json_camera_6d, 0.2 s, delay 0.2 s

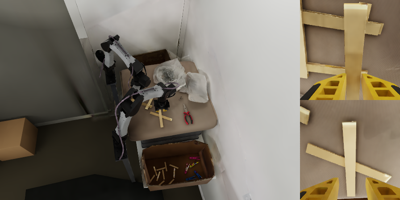R 77 71 1383, -1 56 83, 100 -7 5, 31. L -85 -71 1456, 0 54 84, -97 -20 13, 17. Camera 1262, 0 -54 -84
{"right": {"position": [0.077, 0.071, 1.383], "rotation": [-0.088, -0.827, 0.556, 0.996, -0.071, 0.053], "gripper": 0.031}, "left": {"position": [-0.085, -0.071, 1.456], "rotation": [-0.236, 0.816, -0.528, -0.972, -0.198, 0.128], "gripper": 0.017}}

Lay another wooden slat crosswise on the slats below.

{"right": {"position": [0.077, 0.071, 1.383], "rotation": [-0.088, -0.827, 0.556, 0.996, -0.070, 0.053], "gripper": 0.032}, "left": {"position": [-0.087, -0.066, 1.470], "rotation": [-0.346, 0.795, -0.499, -0.938, -0.299, 0.174], "gripper": 0.014}}
